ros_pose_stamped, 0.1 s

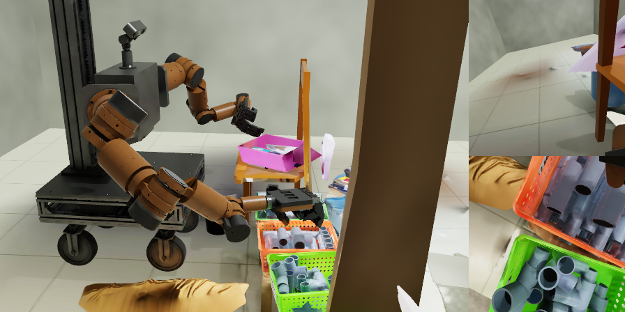R 636 -354 182, 3 18 -98, -98 20 0, 81, tips -94 -65 156, -125 -150 152, -101 -170 150, -37 -90 43, -19 -109 35. L 436 526 250, 78 4 -63, 36 -85 39, 64, tips -95 70 153, -112 136 153, -87 155 152, -37 91 42, -19 109 35. Camera 568 -1835 973, -10 93 -34, 99 11 0
right_pose: {position: {x: 0.6363, y: -0.3543, z: 0.1818}, orientation: {x: -0.630, y: 0.772, z: 0.058, w: 0.069}}
right_gripper: {position: 0.0806}
right_thumb: {thumb_x: -0.0944, thumb_y: -0.0655, thumb_z: 0.1559}
right_index: {index_x: -0.1249, index_y: -0.1500, index_z: 0.1518}
right_middle: {middle_x: -0.1011, middle_y: -0.1703, middle_z: 0.1496}
right_ring: {ring_x: -0.0372, ring_y: -0.0904, ring_z: 0.0430}
right_little: {little_x: -0.0188, little_y: -0.1091, little_z: 0.0351}
left_pose: {position: {x: 0.4356, y: 0.5264, z: 0.2497}, orientation: {x: 0.865, y: 0.255, z: 0.420, w: 0.099}}
left_gripper: {position: 0.0635}
left_thumb: {thumb_x: -0.0950, thumb_y: 0.0697, thumb_z: 0.1527}
left_index: {index_x: -0.1120, index_y: 0.1359, index_z: 0.1526}
left_middle: {middle_x: -0.0873, middle_y: 0.1546, middle_z: 0.1522}
left_ring: {ring_x: -0.0370, ring_y: 0.0906, ring_z: 0.0424}
left_little: {little_x: -0.0186, little_y: 0.1093, little_z: 0.0347}

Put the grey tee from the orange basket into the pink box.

right_pose: {position: {x: 0.6367, y: -0.3556, z: 0.1729}, orientation: {x: -0.630, y: 0.772, z: 0.060, w: 0.067}}
right_gripper: {position: 0.0793}
right_thumb: {thumb_x: -0.0945, thumb_y: -0.0672, thumb_z: 0.1546}
right_index: {index_x: -0.1233, index_y: -0.1486, index_z: 0.1530}
right_middle: {middle_x: -0.0998, middle_y: -0.1691, middle_z: 0.1510}
right_ring: {ring_x: -0.0375, ring_y: -0.0905, ring_z: 0.0423}
right_little: {little_x: -0.0192, little_y: -0.1093, little_z: 0.0343}
left_pose: {position: {x: 0.4374, y: 0.5262, z: 0.2510}, orientation: {x: 0.864, y: 0.256, z: 0.422, w: 0.101}}
left_gripper: {position: 0.0614}
left_thumb: {thumb_x: -0.0950, thumb_y: 0.0702, thumb_z: 0.1524}
left_index: {index_x: -0.1108, index_y: 0.1345, index_z: 0.1527}
left_middle: {middle_x: -0.0863, middle_y: 0.1533, middle_z: 0.1522}
left_ring: {ring_x: -0.0371, ring_y: 0.0907, ring_z: 0.0421}
left_little: {little_x: -0.0188, little_y: 0.1094, little_z: 0.0343}
